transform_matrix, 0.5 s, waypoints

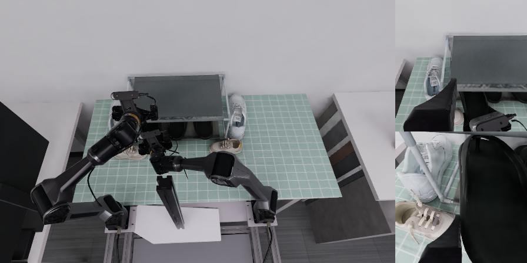R 300 161 110, 73 25 -64, 26 -96 -8, 90. L 306 174 368, 82 1 -58, 1 -100 -1, 99. Camera -187 -15 1040, 50 -3 -87, -4 -100 1
right matrix: 0.635 0.263 0.727 0.300 0.112 -0.962 0.250 0.161 0.765 -0.077 -0.640 0.110; gripper: 0.090
left matrix: 0.578 0.008 0.816 0.306 0.000 -1.000 0.010 0.174 0.816 -0.005 -0.578 0.368; gripper: 0.099

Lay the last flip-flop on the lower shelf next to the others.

right matrix: 0.569 0.056 0.820 0.364 0.009 -0.998 0.062 0.181 0.822 -0.028 -0.568 0.060; gripper: 0.050
left matrix: 0.588 0.005 0.809 0.306 -0.007 -1.000 0.012 0.174 0.809 -0.013 -0.588 0.368; gripper: 0.100
